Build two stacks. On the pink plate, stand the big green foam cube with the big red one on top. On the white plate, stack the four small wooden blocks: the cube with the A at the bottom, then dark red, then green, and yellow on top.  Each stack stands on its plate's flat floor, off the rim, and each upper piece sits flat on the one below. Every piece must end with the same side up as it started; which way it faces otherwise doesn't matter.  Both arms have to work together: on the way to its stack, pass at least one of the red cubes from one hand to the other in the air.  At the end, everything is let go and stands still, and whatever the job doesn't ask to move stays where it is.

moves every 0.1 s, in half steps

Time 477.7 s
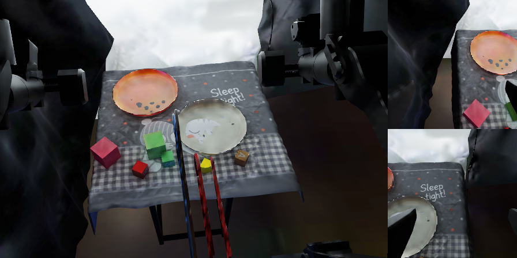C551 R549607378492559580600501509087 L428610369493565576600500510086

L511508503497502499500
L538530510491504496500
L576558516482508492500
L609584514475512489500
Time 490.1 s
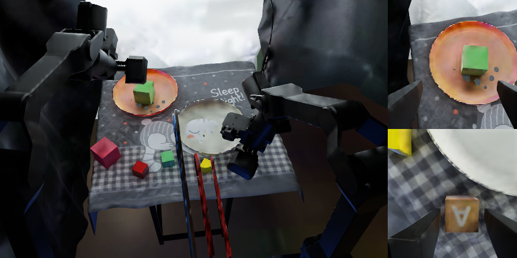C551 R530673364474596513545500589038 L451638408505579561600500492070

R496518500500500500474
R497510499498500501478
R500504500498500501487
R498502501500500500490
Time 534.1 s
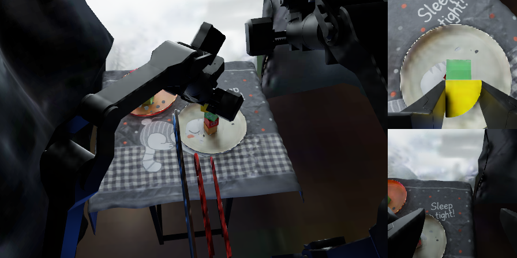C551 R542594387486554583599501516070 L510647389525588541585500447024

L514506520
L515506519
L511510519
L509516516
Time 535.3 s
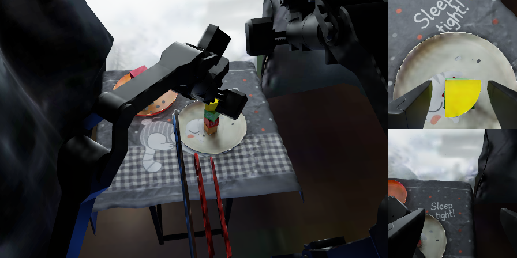C551 R542594387486554583599501516070 L513652393525588540585500447050

L493482492
L491466484
L478446466
L470436452
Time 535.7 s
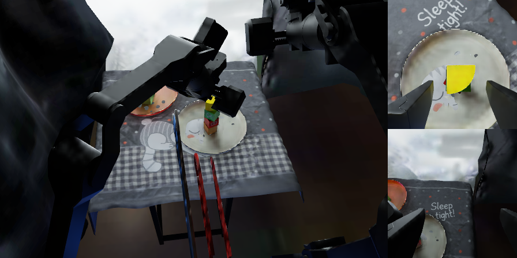C551 R542594387486554583599501516070 L510644389525588540585500447049

L461436439500502500521
L458442434500502500521
L454448432500500500510
L456448431
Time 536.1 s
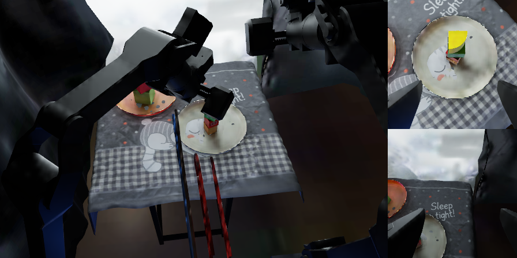C551 R542594387486554583599501516070 L502632376526588540584500446069

L461454444
L470462455
L484482477
L495496491
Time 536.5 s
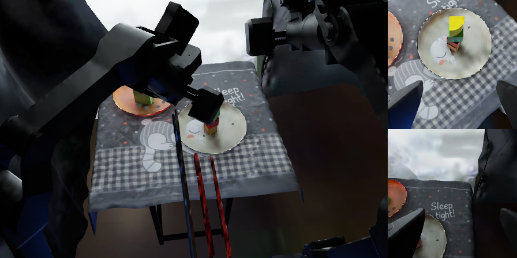C551 R542594387486554583599501516070 L497626368526588540584500446069

hold
hold
hold
hold
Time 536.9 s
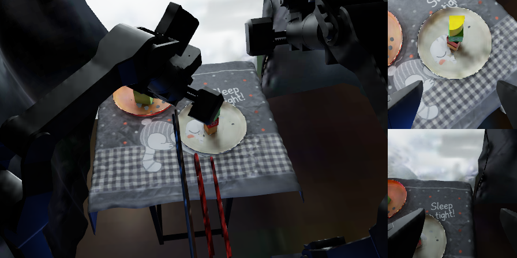C551 R542594387486554583599501516070 L497626368526588540584500446069

hold
hold
hold
hold
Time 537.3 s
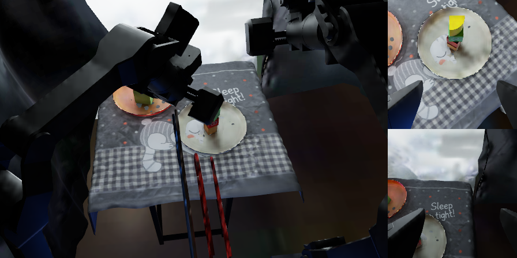C551 R542594387486554583599501516070 L497626368526588540584500446069

hold
hold
hold
hold
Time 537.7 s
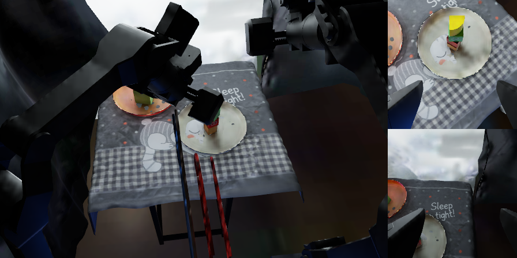C551 R542594387486554583599501516070 L497626368526588540584500446069

done
